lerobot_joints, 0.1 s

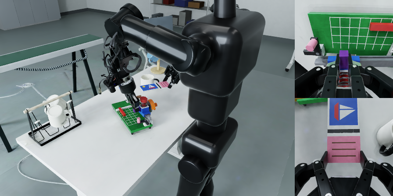R joints 74 -51 -25 96 74 -13 -8, 342 -219 85, 28 41 -87, 83 -55 0, 70. L joints -103 5 54 -71 -71 -5 42, 324 96 94, -18 -21 -96, 89 -44 -7, 16. Camera -257 801 704, 50 -69 -52, -81 -59 0
{"right_j1.pos": 74.0, "right_j2.pos": -50.6, "right_j3.pos": -24.6, "right_j4.pos": 96.0, "right_j5.pos": 74.4, "right_j6.pos": -12.6, "right_j7.pos": -7.8, "right_grip.pos": 80, "left_j1.pos": -103.2, "left_j2.pos": 5.0, "left_j3.pos": 54.2, "left_j4.pos": -71.5, "left_j5.pos": -71.4, "left_j6.pos": -4.7, "left_j7.pos": 41.9, "left_grip.pos": 18}

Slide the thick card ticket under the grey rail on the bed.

{"right_j1.pos": 73.5, "right_j2.pos": -50.3, "right_j3.pos": -24.9, "right_j4.pos": 99.9, "right_j5.pos": 74.0, "right_j6.pos": -13.5, "right_j7.pos": -4.3, "right_grip.pos": 33, "left_j1.pos": -103.5, "left_j2.pos": 4.9, "left_j3.pos": 54.2, "left_j4.pos": -70.9, "left_j5.pos": -71.5, "left_j6.pos": -4.6, "left_j7.pos": 42.4, "left_grip.pos": 0}
